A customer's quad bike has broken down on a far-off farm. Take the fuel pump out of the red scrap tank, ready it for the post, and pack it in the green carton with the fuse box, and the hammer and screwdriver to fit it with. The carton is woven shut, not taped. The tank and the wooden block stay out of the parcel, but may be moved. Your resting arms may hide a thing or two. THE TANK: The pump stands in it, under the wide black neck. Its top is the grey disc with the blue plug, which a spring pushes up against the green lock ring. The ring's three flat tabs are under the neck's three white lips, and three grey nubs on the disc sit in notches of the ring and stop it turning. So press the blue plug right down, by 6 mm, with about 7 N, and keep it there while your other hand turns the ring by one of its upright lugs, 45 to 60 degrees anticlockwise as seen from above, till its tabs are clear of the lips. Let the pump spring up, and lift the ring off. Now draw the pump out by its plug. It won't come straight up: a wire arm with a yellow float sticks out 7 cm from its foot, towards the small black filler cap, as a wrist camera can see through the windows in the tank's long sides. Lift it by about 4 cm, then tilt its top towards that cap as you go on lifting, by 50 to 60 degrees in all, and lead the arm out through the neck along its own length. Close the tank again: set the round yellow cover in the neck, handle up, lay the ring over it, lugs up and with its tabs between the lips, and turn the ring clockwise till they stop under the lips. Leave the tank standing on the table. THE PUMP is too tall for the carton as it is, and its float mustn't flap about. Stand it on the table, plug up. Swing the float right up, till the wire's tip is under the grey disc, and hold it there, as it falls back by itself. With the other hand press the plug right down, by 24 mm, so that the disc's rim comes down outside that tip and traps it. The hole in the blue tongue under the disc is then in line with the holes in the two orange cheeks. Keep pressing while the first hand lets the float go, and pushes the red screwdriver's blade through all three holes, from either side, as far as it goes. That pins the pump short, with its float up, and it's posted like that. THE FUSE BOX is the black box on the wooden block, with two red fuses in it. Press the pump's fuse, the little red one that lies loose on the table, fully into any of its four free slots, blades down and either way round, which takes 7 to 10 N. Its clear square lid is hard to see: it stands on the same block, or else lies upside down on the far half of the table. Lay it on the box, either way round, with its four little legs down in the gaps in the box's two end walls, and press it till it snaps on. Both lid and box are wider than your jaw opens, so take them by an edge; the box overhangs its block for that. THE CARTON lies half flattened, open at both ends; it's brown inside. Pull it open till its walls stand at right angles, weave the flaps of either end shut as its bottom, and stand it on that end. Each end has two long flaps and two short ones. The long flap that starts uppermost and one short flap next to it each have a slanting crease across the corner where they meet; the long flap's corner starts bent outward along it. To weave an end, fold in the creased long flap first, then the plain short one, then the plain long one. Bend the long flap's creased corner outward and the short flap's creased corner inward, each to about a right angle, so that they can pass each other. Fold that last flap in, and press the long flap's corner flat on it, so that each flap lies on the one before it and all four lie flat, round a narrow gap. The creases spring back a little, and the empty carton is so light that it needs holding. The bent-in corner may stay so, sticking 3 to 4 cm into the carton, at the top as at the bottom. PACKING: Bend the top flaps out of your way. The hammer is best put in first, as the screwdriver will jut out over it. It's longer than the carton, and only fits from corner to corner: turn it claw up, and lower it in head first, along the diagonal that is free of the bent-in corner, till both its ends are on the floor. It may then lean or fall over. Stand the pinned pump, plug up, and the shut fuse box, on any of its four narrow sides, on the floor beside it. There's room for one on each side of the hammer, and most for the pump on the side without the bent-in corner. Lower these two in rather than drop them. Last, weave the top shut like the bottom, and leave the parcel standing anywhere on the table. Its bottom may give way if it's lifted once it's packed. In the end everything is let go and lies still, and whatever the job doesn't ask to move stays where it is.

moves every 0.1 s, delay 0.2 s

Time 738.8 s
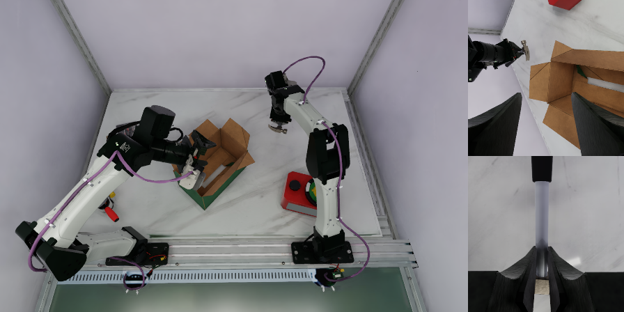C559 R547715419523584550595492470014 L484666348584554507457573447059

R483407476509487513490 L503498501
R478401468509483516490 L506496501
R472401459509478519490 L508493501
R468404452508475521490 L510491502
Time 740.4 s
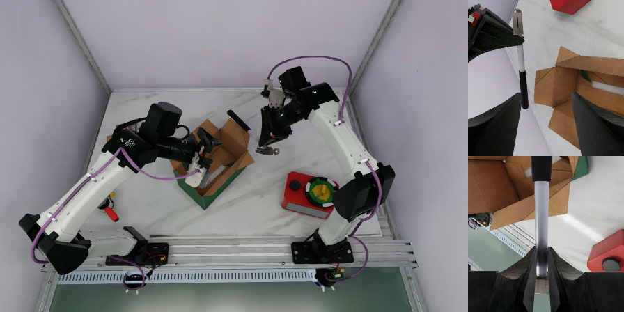C559 R520678365442580515578550537014 L488663348583555506456573448059

R467477463509479529490
R475470479510485524490
R482463492511490520490
R486463495511492518490
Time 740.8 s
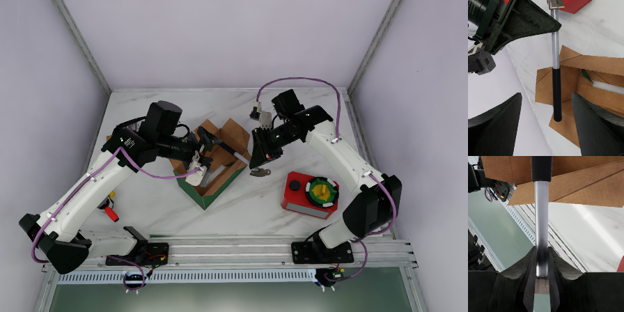C559 R512683350428570499561563547014 L489662349584555507457573447059

R489466493509493516490
R491467492508494515490
R491467492508494515490
R491467491507494515490
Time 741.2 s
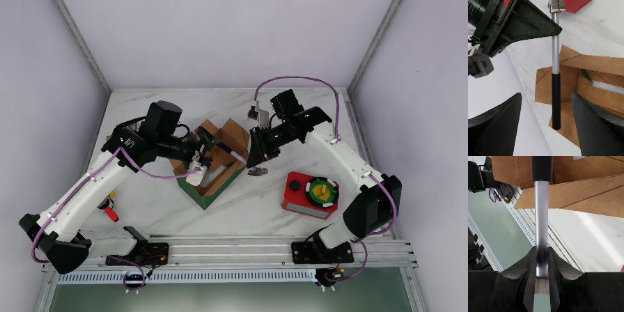C559 R510682351426567500558564550014 L488662349583555507457573447059

R491467491507494515490
R492468490507494514490
R492468490507494514490
R492468490507494514490
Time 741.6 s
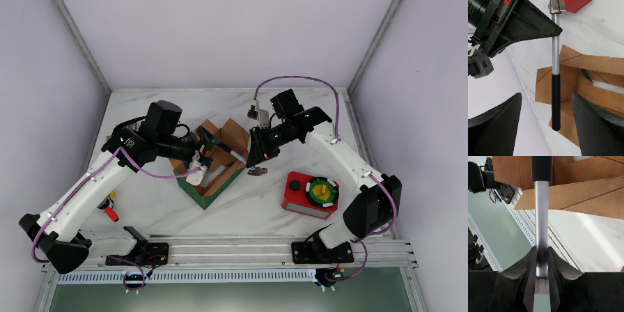C559 R510682351425566500557564551014 L488662349583555507457573447059

R492468491507494514490
R492468490507494514490
R492468490507494514490
R492468490507494514490
R492468491507494514490
R492468490507494514490
R492470491506494514490
R493473491505494512490
R493476492505495511490
R493477492505495511490
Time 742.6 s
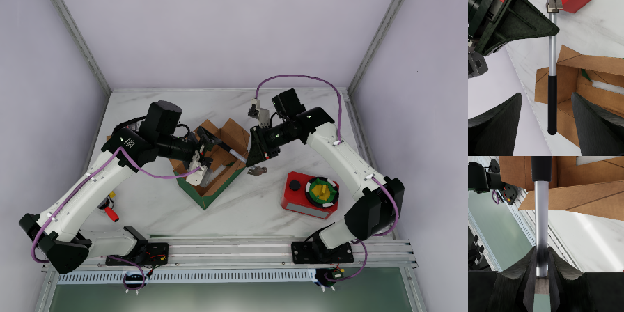C559 R510680350424564501555565553014 L488662349583555507457573447059

R493477492504495511490
R494477493504495511490
R494477492504495510490
R494477492504495510490
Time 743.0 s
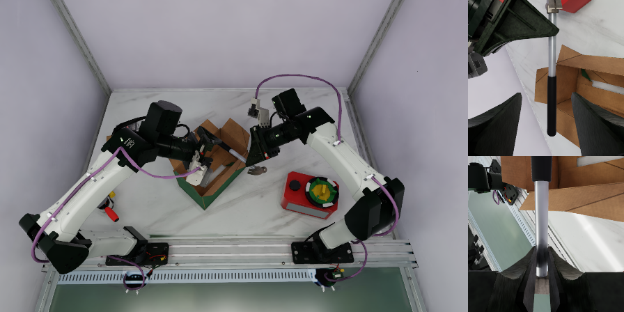C559 R510679350423564501554565553014 L488662349583555507457573447059

R493478491504495510490
R494478492504495510490
R494478492504495510490
R494478492504495510490
R494478492504495510490
R494478492504495510490
R494477492504495510490
R494477492504495510490
R494477492504495510490
R494477492504495510490
R494478492504495510490
R494478493504496510490
R495482494503496508490
R496486496502497507490
